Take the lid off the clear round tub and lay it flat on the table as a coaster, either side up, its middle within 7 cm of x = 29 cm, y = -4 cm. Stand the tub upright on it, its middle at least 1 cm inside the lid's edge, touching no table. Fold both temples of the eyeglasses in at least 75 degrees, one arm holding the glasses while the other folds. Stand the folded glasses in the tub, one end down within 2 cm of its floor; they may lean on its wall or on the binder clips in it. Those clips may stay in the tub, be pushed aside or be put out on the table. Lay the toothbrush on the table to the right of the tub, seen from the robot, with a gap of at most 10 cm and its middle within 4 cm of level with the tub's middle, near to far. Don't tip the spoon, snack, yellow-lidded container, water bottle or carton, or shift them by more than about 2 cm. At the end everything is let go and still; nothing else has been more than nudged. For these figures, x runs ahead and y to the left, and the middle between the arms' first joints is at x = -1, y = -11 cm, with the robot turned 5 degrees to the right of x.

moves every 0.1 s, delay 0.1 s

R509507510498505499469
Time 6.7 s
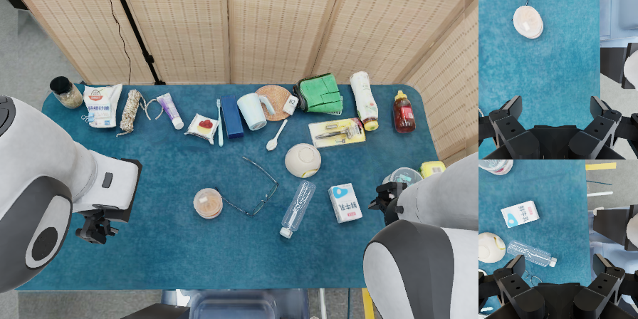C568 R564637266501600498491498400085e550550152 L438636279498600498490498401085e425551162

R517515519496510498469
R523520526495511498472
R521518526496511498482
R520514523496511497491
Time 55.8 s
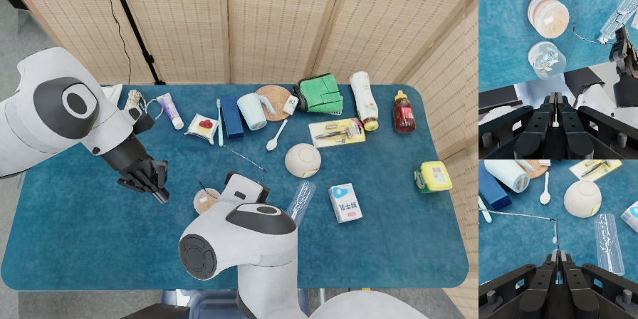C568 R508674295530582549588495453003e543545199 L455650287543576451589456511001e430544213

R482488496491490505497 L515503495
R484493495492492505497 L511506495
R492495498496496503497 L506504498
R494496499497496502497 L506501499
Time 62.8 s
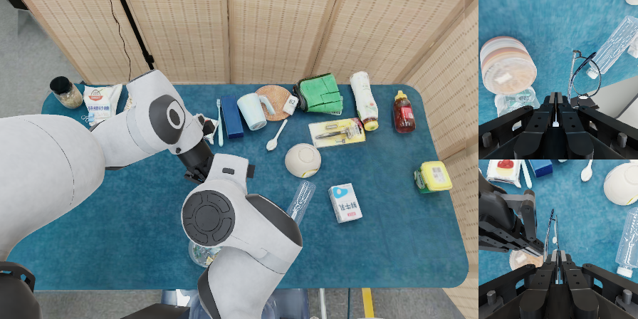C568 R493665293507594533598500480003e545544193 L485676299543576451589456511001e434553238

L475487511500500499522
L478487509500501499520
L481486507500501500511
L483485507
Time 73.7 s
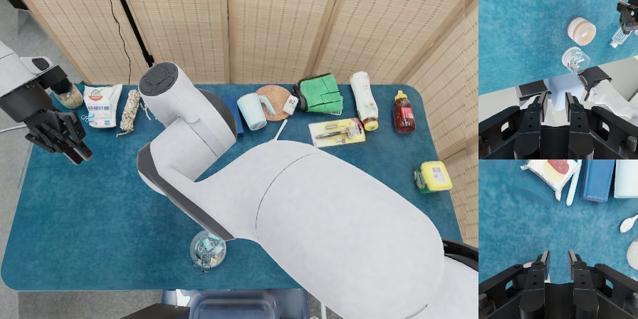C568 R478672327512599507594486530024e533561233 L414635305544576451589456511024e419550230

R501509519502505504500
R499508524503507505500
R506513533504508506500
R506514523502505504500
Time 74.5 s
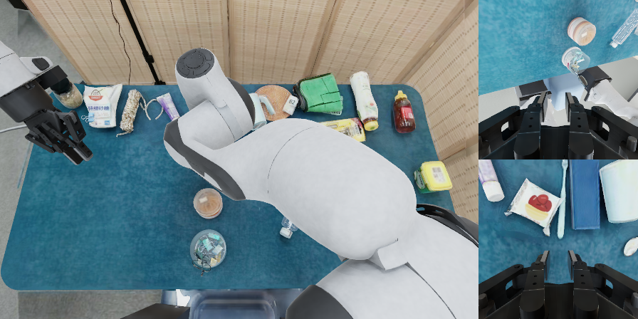C568 R481680345502599512599496514024e534570242 L414635305544576451589456511024e419550230

R500506510501503502500
R499503508
R500503508501502501500
R501505508501502502500
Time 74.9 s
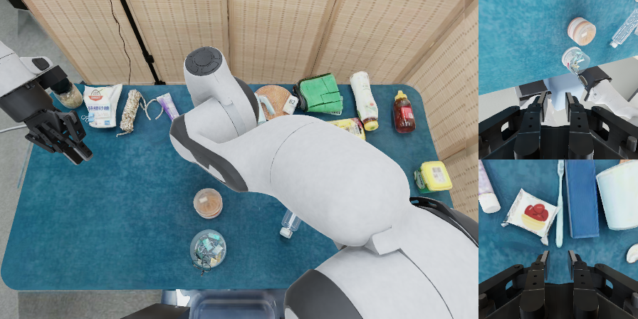C568 R482682349500599513599498510024e534572245 L414635305544576451589456511024e419550230

R500505508
R501505507501502501500
R499503505
R500502502
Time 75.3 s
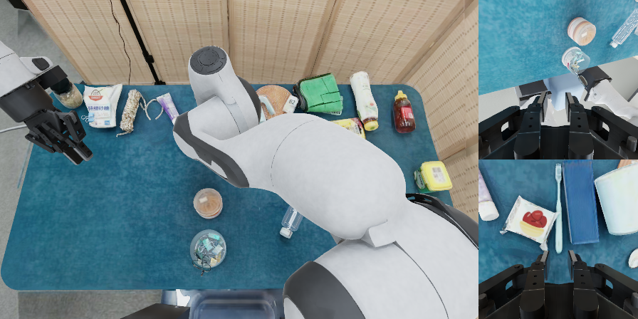C568 R482683351499599514600500508024e534574246 L414635305544576451589456511024e419550230

hold
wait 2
R499515500
R499530498502500500500
R499534498
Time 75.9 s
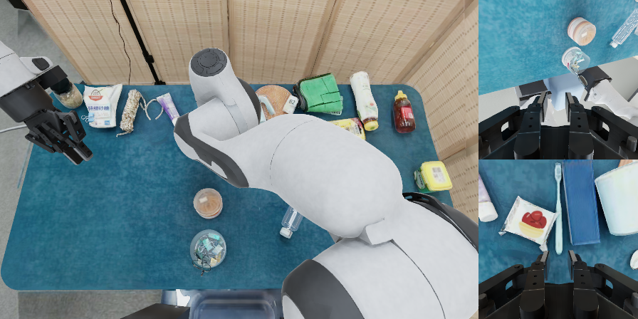C568 R482686351499599514600500507024e534575247 L414635305544576451589456511024e419550230

R500530498502500501500
R501522500502501500500
R501523500
R500517499
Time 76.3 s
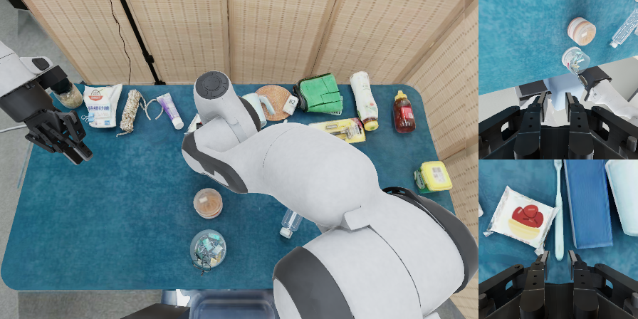C568 R482699350498599517600501507024e533579250 L414635305544576451589456511024e419550230

R499511502
R500508503
R500513502
R499513502
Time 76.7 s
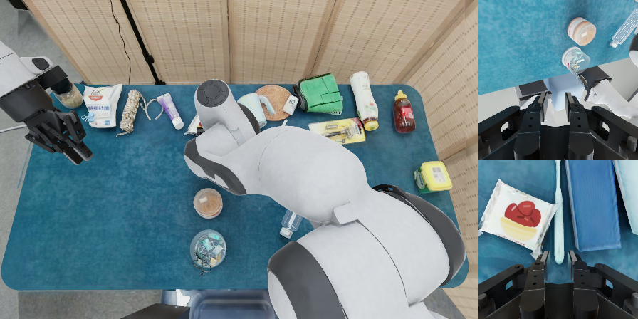C568 R482704350498599517600500507024e532582251 L414635305544576451589456511024e419550230

R500507503
R500505503
R500507502
R499509502
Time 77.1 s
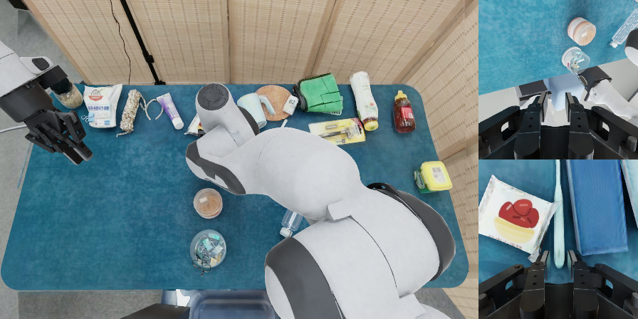C568 R482707351498599517600500507024e531584253 L414635305544576451589456511024e419550230

R499508502
R500503502
hold
hold
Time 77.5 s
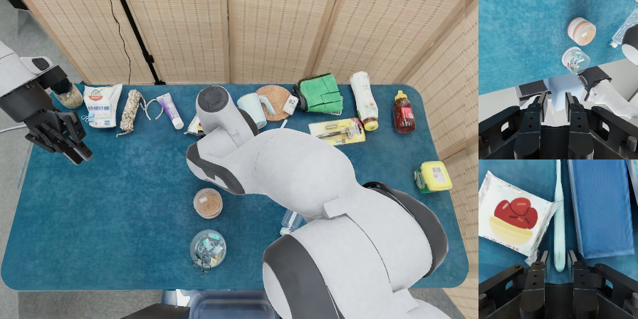C568 R482709351498599517600500507024e531586253 L414635305544576451589456511024e419550230

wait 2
R499502501498500500500
R500503500496500500500
R500503500497500500500
R500503500
R500502500
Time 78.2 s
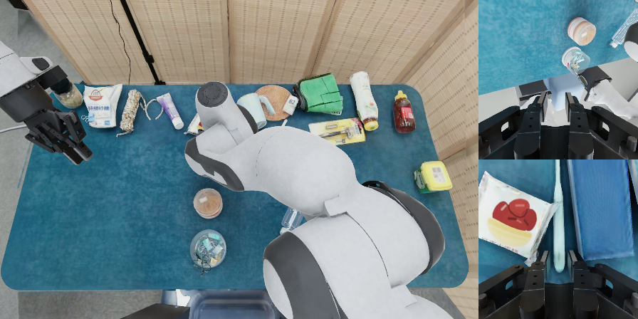C568 R482709351499599514600500506024e531587254 L414635305544576451589456511024e419550230

R500502500
R500502500
R499502500
R499502500
R500502500
R500502500
R500502500
R500502500
R500502500
R499502500
R500501500500499501476
R500500500500499501476
R499501500500500501479
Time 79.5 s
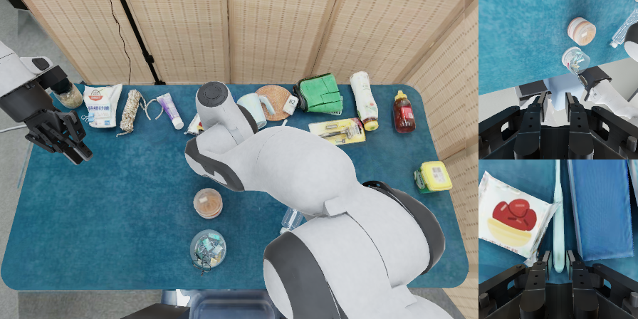C568 R482709351499599514600500507017e531587254 L414635305544576451589456511024e419550230

R498500499500500501486
R499498493500500500486
R500496487500500500486
R504496473
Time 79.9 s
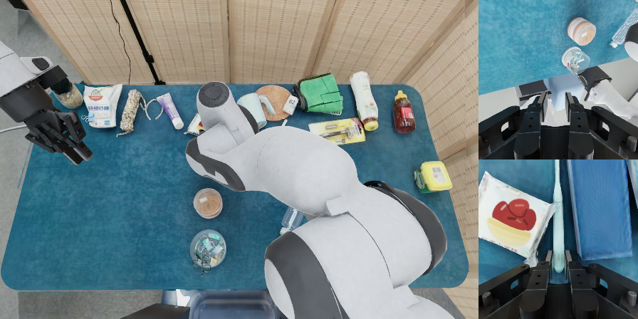C568 R482709350498599514600500507014e531586253 L414635305544576451589456511024e419550230

R507497464
R506498476
R505498478
R505498474
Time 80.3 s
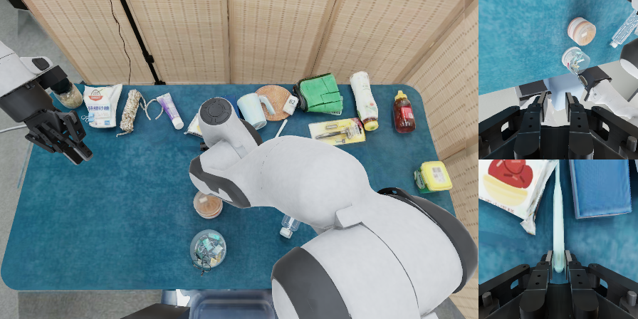C568 R484709340498599514600501507014e532578249 L414635305544576451589456511024e419550230

R505499475
R505497475
R507498474
R506499477
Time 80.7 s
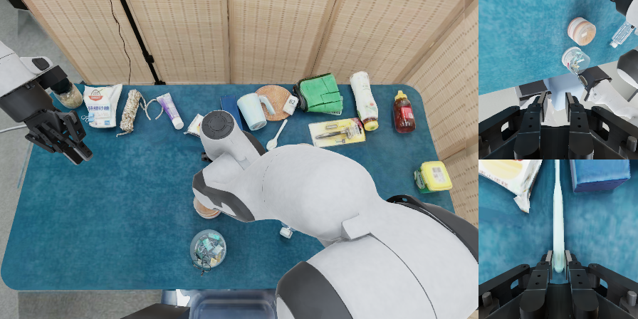C568 R485709330499599514600500507014e533573245 L414635305544576451589456511024e419550230

R506487479500503500490
R508477482500506500490
R513464478500509500490
R513458480500511500490
